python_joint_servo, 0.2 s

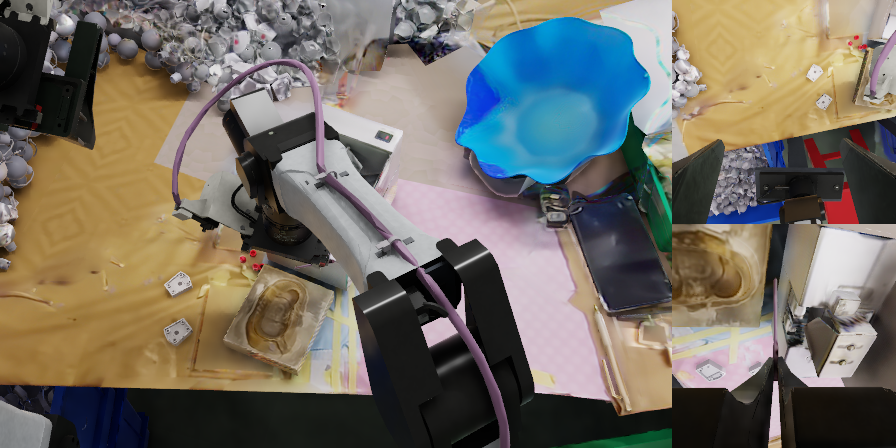R joints 43 116 97 -59 2 -49, 324 26 91, 16 10 -98, 99 2 16, 3. L joints 12 85 110 -87 5 10, 274 277 317, 49 0 -87, 1 -100 0, 87. Camera -63 -99 802, 52 14 -84, 26 -97 0
right.servo_j([0.745, 2.030, 1.686, -1.037, 0.032, -0.852])
right.gripper.move(0.003)
left.servo_j([0.203, 1.478, 1.927, -1.515, 0.093, 0.168])
left.gripper.move(0.087)

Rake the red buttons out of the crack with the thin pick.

right.servo_j([0.748, 2.036, 1.701, -1.047, 0.031, -0.844])
right.gripper.move(0.000)
